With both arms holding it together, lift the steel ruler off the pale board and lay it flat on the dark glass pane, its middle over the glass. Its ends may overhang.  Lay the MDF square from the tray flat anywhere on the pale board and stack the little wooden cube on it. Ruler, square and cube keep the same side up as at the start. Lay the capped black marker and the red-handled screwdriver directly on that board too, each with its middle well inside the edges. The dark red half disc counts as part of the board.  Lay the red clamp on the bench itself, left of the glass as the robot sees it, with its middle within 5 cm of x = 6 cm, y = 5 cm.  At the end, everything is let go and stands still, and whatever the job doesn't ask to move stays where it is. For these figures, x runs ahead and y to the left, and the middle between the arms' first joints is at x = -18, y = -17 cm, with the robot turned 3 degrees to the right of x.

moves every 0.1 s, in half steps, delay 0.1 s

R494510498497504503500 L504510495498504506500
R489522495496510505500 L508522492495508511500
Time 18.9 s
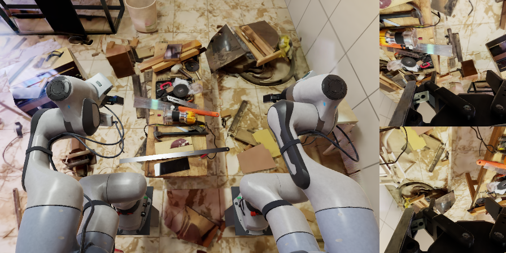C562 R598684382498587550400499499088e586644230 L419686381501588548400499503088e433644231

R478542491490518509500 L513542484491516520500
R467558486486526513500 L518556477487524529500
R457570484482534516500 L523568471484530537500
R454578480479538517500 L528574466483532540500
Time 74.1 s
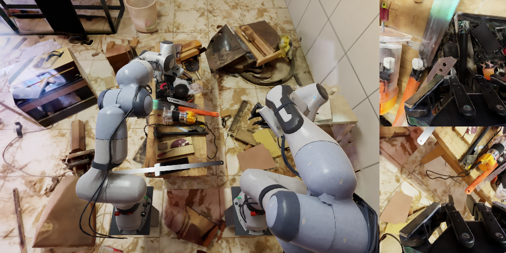C562 R581721377456588517438456565030e575624257 L474775457498596473473525593024e442668368

L510514513
L509510510
L507506509
L506506507
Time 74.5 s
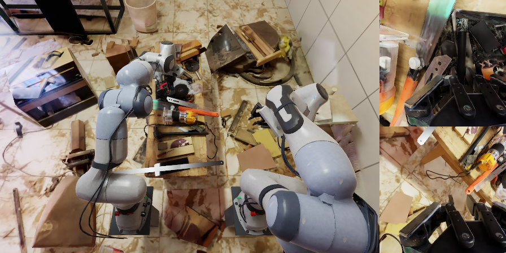C562 R581721377456588517438456565030e575624258 L475776458499596474473525593024e442669368

L505506504
L506504502
L504504502
L504504502
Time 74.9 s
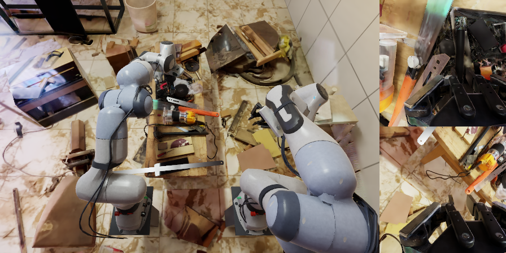C562 R581721377456588517438456565030e575624258 L475776459499597474473525593024e442670368

L503504499
L503504499
L501504498
L501504498
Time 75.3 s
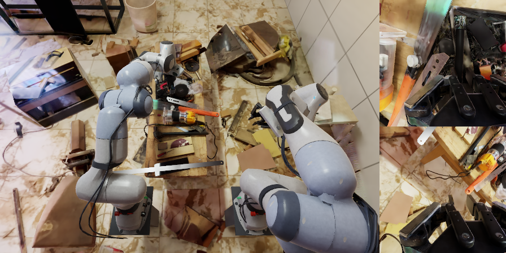C562 R581721377456588517438456565030e575624258 L476776459500597474473525593024e442670368

L501504498504502502500
L501504498509502504500
L501504498513502506500
L499504493517502507500
L496504489516502509500
L500500500500500500500
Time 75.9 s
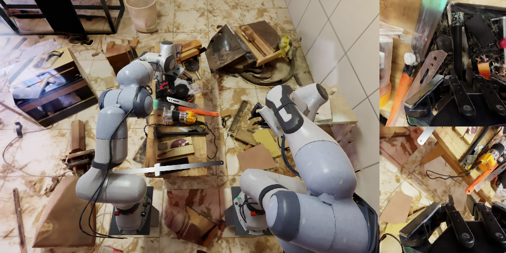C562 R581721377456588517438456565030e575624258 L477776460501597477473523594024e442670368

L500500500
L494492498
L494492498
L494492498
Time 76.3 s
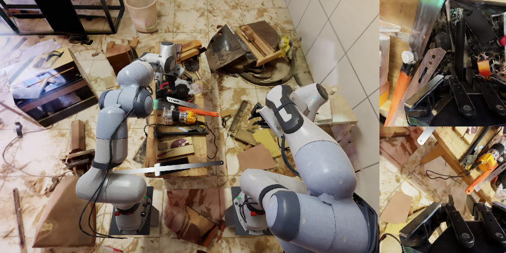C562 R581721377456588517438456565030e575624258 L478777461502597477473522594024e442670368

L494492498
L494492498
L494492498
L494492498499500502476
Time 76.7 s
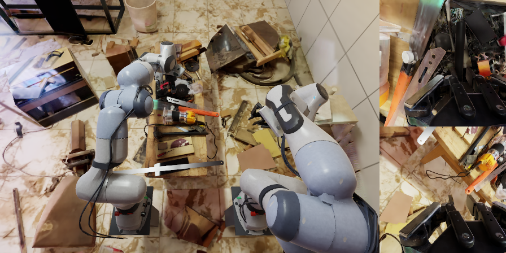C562 R581721377456588517438456565030e575624258 L478777461502597477473523594024e442670369

L494492498499500502476
L494494498501500503477
L496496498502500501484
L496496498502500501484
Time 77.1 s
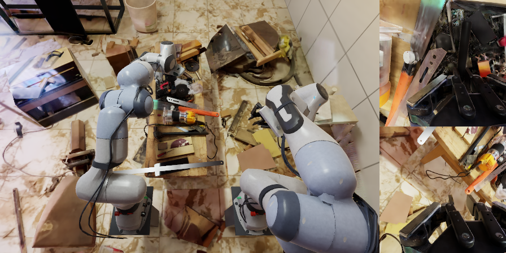C562 R581721377456588517438456565030e575624258 L477776460501597476473523593016e442670369

L496496498502500501484
L496496498
L496496498
L496496498
L496496498
L499496497
L500498496
L500498496
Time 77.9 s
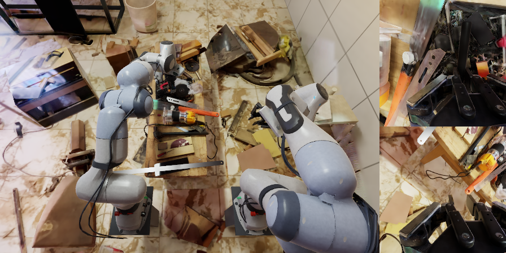C562 R581721377456588517438456565030e575624258 L477776461501597477473523594016e442670368

hold
hold
hold
hold
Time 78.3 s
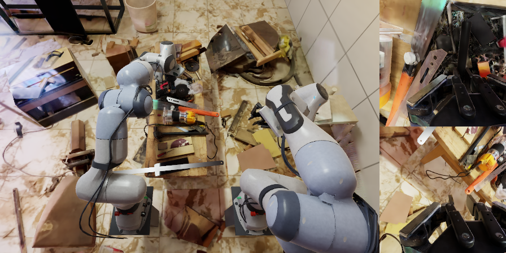C562 R581721377456588517438456565030e575624258 L477776460501597477473522594016e442669368

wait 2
L501498503499502502490
L501496503499504502490
L498494506499512508490
L494492508496518514490
L489490510497524518490
L487490516496528520490
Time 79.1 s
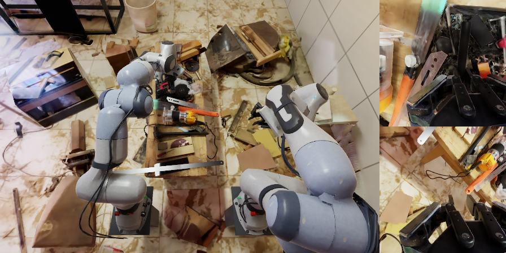C562 R581721377456588517438456565030e575624258 L476775460498597476477522595016e443669368

L482494521496528520490
L477500523496526520490
L473502523496520524490
L469500521497514527490
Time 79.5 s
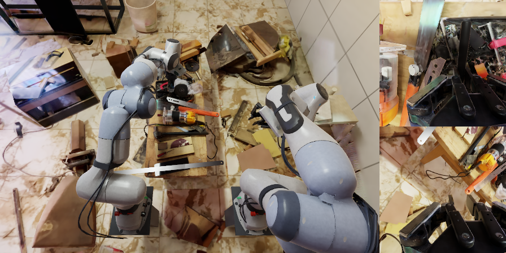C562 R581721377456588517438456565030e575624258 L473772460486596476487522597016e446671368

L464492517498510530490
L461486514497508532490
L458482512497506527490
L456482511498504521490
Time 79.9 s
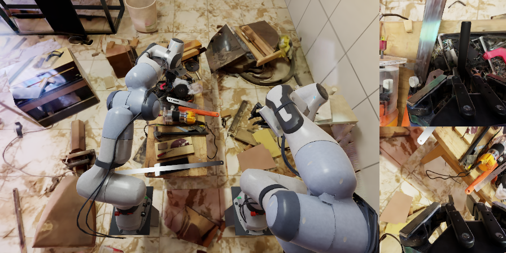C562 R581721377456588517438456565030e575624258 L467770460473593475489522597016e449673368

L463472504503502508490
L467464495507502499490
L468440469514502488490
L472442460512502488490
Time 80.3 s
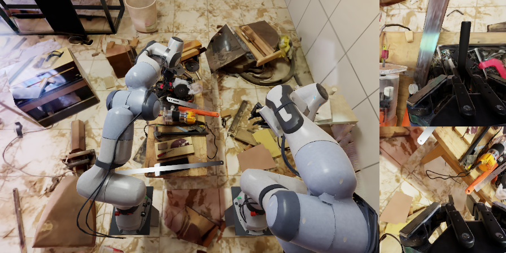C562 R581721377456588517438456565030e575624258 L463767462470593478488520597016e448670367

L471422426512500481490
L481430403513494480490
L488442386513490480490
L491454374512488481490
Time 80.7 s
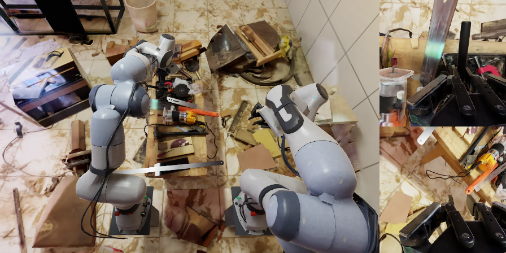C562 R581721377456588517438456565030e575624258 L458757457478596486489512599016e441652359

L498472399507490488490
L503478401507488488490
L508480405509486489490
L509478404510484487490
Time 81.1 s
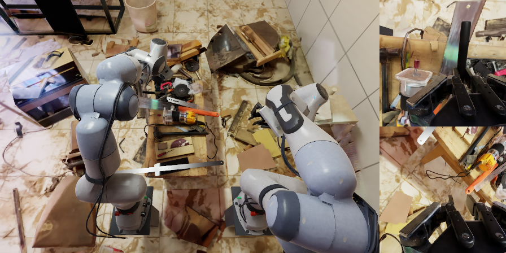C562 R581721377456588517438456565030e575624258 L456753441485598490485508599016e437635344

L508480425509486489490
L510476421508486491490
L516476418509486489490
L522478407510484487490
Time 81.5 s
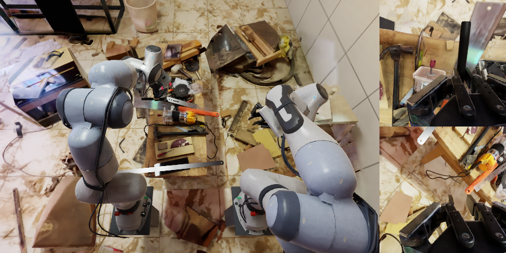C562 R581721377456588517438456565030e575624258 L456751431490599492481506598016e436628335

L518480427508488491490
L523482425508488492490
L530484426508488492490
L540486417508488492490
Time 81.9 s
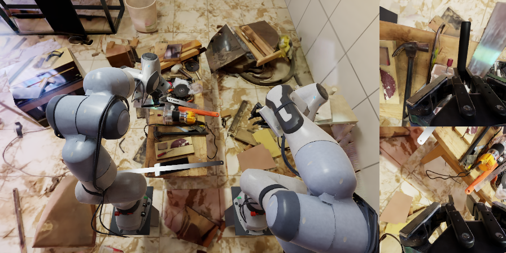C562 R581721377456588517438456565030e575624258 L457750419494600495476504597016e436623324

L533488438507490494490
L540490437507492494490
L548492438507492494490
L559496429507492494490
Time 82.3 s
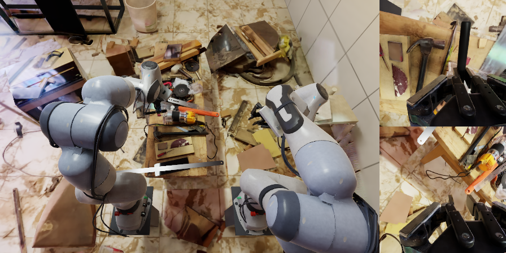C562 R581721377456588517438456565030e575624258 L461751407497600497472502596016e437619314

L552494446506494496490
L556496446505496498490
L562498446503496497490
L572502439503496497490
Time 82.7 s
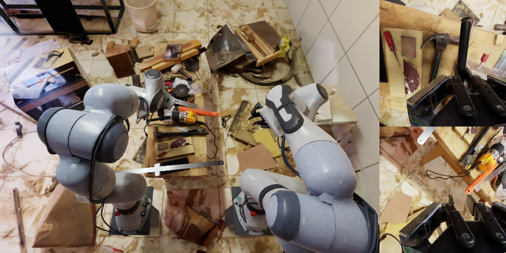C562 R581721377456588517438456565030e575624258 L466753398498600498471502596016e439618308

L562500457
L564500453
L566500452
L575504443
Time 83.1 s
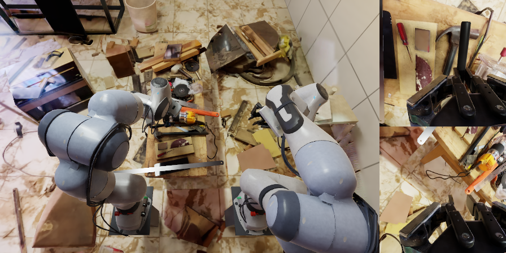C562 R581721377456588517438456565030e575624258 L473755390498600498470502595016e440618305

L563498455
L566500452
L567500450503496497490
L575502443503496497490
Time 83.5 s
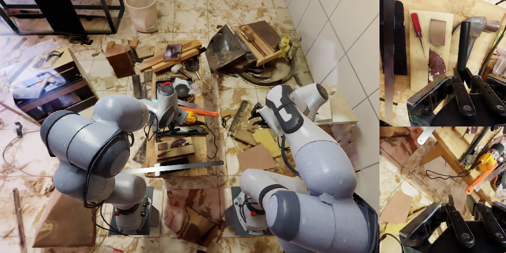C562 R581721377456588517438456565030e575624258 L481758382498600498470502595016e442617302

L565498456503496497490
L566498452
L570500449503496497490
L577504442
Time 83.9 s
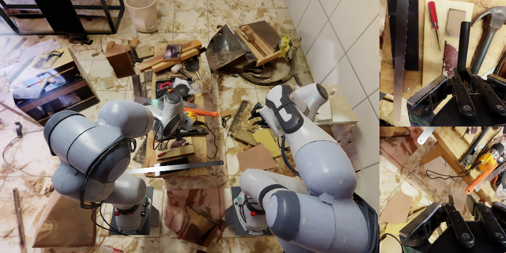C562 R581721377456588517438456565030e575624258 L488761373498600498469502595016e443617300

L565498454
L564510458
L557518464
L555522469
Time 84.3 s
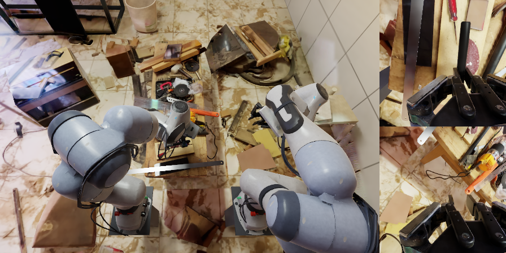C562 R581721377456588517438456565030e575624258 L494763366498600498468501595016e444617299

L549532477
L542538488
L538534499
L536534502
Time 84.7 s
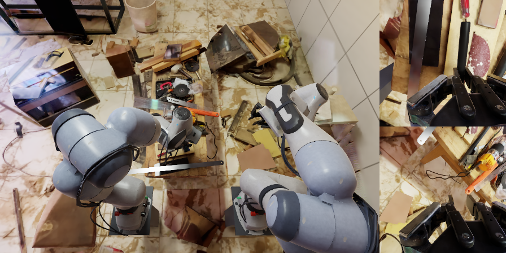C562 R581721377456588517438456565030e575624258 L496768361498600500468499595016e445618301

L534530506
L533528510
L530520511
L529518514
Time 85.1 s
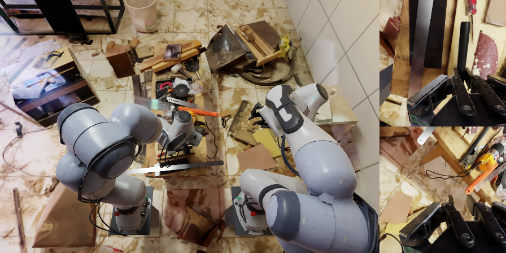C562 R581721377456588517438456565030e575624258 L497771360498600500468500595016e446619306

L529518514
L528520516
L529522514
L529518514
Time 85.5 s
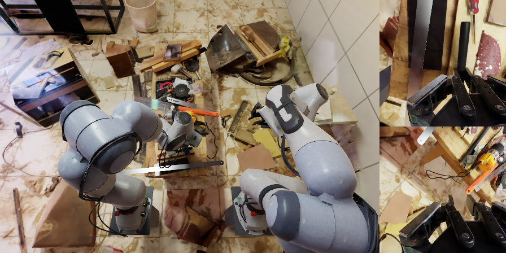C562 R581721377456588517438456565030e575624258 L497773360497600500468499595016e447619309

L529512514
L530508515
L530504517
L530502517
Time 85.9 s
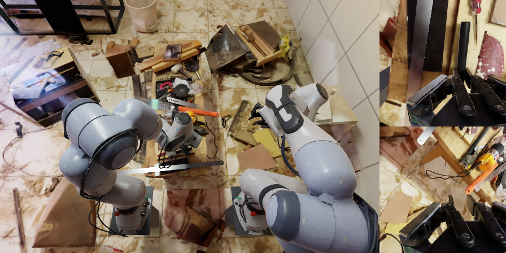C562 R581721377456588517438456565030e575624258 L497775360498600499468500595016e447620311

L530502517
L529502514
L523504512
L515504506
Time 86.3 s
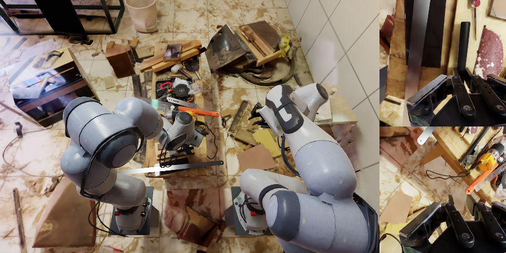C562 R581721377456588517438456565030e575624258 L499775361499600500468500595016e447620312

L506504502
hold
L497498497
L495498496
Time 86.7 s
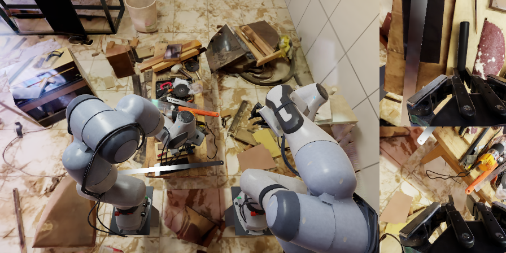C562 R581721377456588517438456565030e575624258 L501775362500600499468501595016e447621315

L495498496
L495498496501500503514
L495498496501500503511
L495496496501500503511
L495496496500500500505
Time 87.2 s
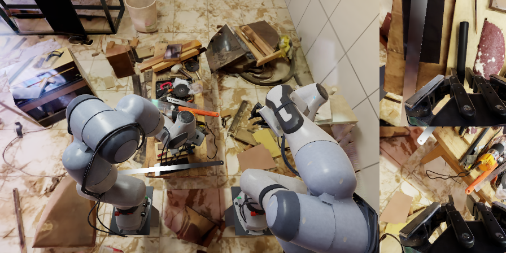C562 R581721377456588517438456565030e575624258 L501775362499600499468501595026e447621315

L497496497
L497494497
L497476497
L496456498
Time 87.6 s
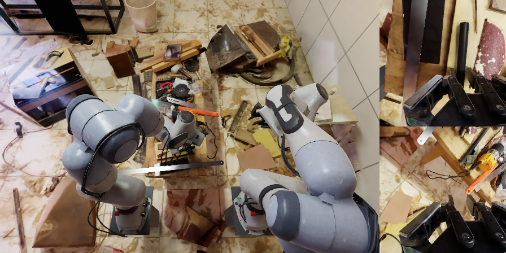C562 R581721377456588517438456565030e575624258 L501775362499600499467501594028e447621314

L488424508502494501500
L477398518504490502500
L458398536506480502500
L444408550506470501500
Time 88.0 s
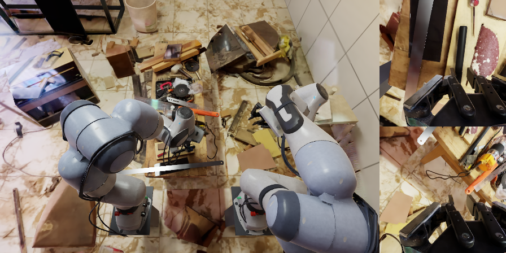C562 R581721377456588517438456565030e575624258 L499769363499600497462503593028e446619307

L447436547504472500500
L437456551503468499500
L432472551501462498500
L445480542501466498500
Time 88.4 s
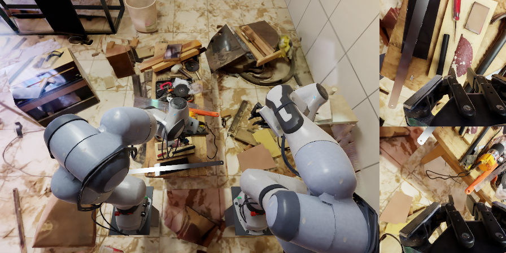C562 R581721377456588517438456565030e575624258 L490759371498600499448500585028e443617297

L443480545501462498511
L442474549501460498512
L453474543501466498511
L447472551501464498500
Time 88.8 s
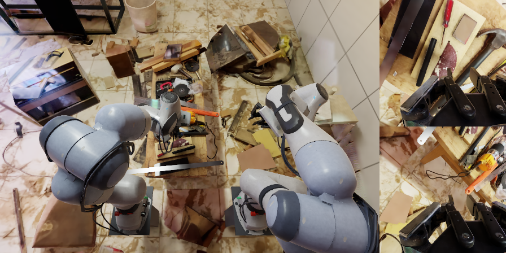C562 R581721377456588517438456565030e575624258 L483758376499600499435500576039e442617297

L444472559501460498500
L454474550502466501500
L449476557502464501500
L446480564502460501500
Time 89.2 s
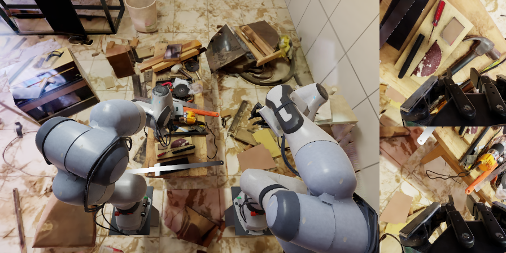C562 R581721377456588517438456565030e575624258 L475756383500600499422500563039e441617298

L457484554500468500500
L452490562499466502500
L448496569497462501500
L461502560497470501500
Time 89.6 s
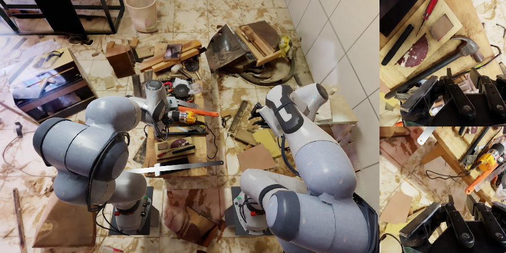C562 R581721377456588517438456565030e575624258 L468753389499600500412499547039e440617299

L459508570498466499500
L456512577498460499500
L468512565498468499500
L464516574496466498500
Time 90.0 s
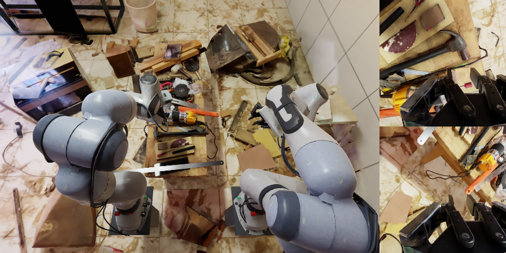C562 R581721377456588517438456565030e575624258 L461753397498600500405498530039e439617304

L461518581496462498500
L469516567498470499500
L465520576498466499500
L461522581498462499500
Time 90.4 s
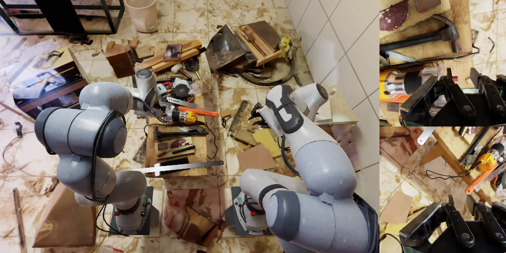C562 R581721377456588517438456565030e575624258 L456754405499600500401499513039e437619311

L468518569498470499500
L463522576498466499500
L461524581498462499500
L468522569498468499500
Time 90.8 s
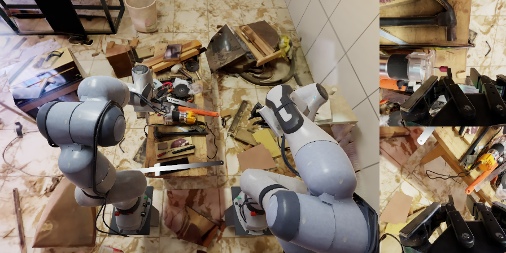C562 R581721377456588517438456565030e575624258 L451756413499600500400499496039e434621319

L470532565498472499500
L474542556498478499500
L476544551498480499500
L479544548498482499500
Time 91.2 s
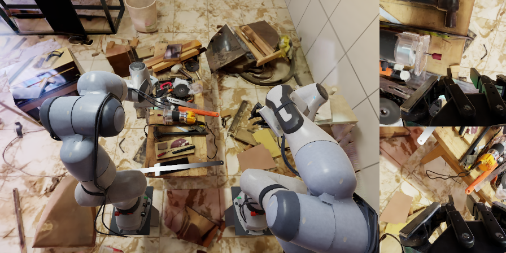C562 R581721377456588517438456565030e575624258 L446759420499600499402499481039e432623326

L485536546500486500500
L490534537502492501500
L495530531
L498530525
